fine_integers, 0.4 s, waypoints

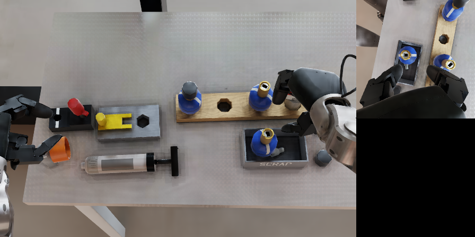R 328 -162 130, -10 38 -92, 98 21 -2, 42, tips -13 57 130, -14 107 127, -47 42 59. L 281 232 186, 37 -79 -49, 91 42 -1, 37, tips 8 61 125, 9 106 132, 45 42 56. Camera 8 -4 865, 39 4 -92, 2 -100 -3
32834,-16203,13033,-17582,-21789,-3390,4195,-1316,5652,12974,-1416,10719,12691,-4745,4213,5930,28081,23172,18585,11544,18216,-6851,3653,788,6118,12521,906,10597,13224,4512,4191,5562

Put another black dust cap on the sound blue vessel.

29407,-26136,10538,-17787,-23005,-2540,4883,-1320,5621,12977,-1434,10783,12699,-4744,4213,5923,28095,23179,18585,11545,18219,-6829,4232,765,6203,12510,903,10587,13221,4511,4192,5553
